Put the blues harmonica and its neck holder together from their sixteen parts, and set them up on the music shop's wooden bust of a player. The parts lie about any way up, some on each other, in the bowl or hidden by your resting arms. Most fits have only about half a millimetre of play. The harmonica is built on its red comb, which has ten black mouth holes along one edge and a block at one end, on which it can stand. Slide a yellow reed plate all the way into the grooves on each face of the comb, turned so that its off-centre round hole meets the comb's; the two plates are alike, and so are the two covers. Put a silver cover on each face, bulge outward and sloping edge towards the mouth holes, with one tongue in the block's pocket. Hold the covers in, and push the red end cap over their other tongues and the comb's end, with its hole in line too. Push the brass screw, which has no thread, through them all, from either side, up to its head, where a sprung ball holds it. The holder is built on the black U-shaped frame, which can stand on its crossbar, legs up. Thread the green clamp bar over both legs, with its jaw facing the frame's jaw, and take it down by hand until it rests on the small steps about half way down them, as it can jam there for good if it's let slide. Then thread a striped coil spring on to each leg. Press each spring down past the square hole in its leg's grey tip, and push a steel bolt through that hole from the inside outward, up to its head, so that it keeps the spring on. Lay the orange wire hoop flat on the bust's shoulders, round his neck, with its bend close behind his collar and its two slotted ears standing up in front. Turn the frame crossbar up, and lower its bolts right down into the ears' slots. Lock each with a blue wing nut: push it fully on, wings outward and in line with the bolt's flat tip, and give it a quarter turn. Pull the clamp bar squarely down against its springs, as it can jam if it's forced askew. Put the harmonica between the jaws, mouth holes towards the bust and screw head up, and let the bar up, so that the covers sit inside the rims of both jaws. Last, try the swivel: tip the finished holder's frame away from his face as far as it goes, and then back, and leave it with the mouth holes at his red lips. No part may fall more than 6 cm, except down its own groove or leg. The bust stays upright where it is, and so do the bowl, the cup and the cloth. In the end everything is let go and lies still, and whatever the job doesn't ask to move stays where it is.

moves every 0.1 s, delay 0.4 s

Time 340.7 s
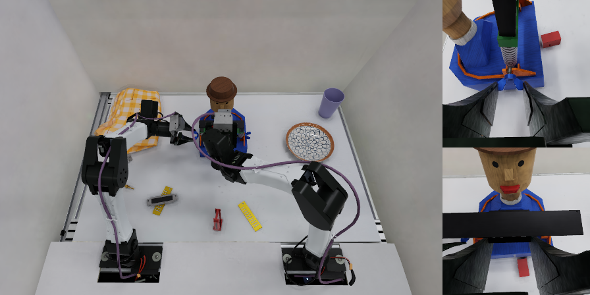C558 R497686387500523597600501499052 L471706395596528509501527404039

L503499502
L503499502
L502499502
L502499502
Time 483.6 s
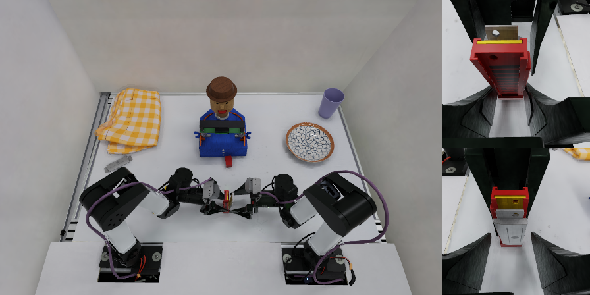C558 R503715329401512504504499600060 L502721329596526493493501400042

hold
hold
hold
hold
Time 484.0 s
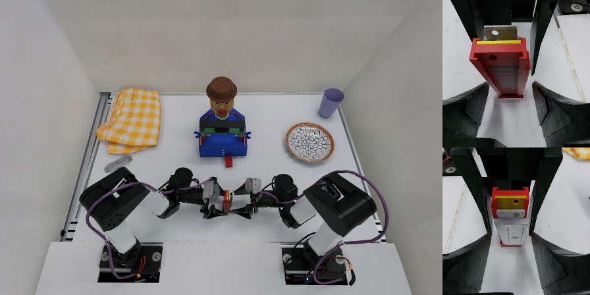C558 R503715329401512504504499600060 L502721329596526493493501400068

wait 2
L495499501
L491498502
L487497501
L484498500
L483500496
L482503493499502502500
R504500500 L483504495498500503500
R509499500 L484504497497499504500
R513499500 L485505500496497504500
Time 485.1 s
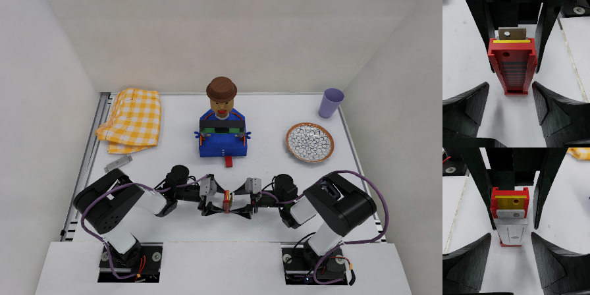C558 R503715329401512504504499600060 L500718331597524496495501400068

R516500497 L485506502495495505500
R517503496496498498500 L486507503494494506500
R519505497493498498500 L487507504494493506500
R517506504488502497500 L487508507494491507500
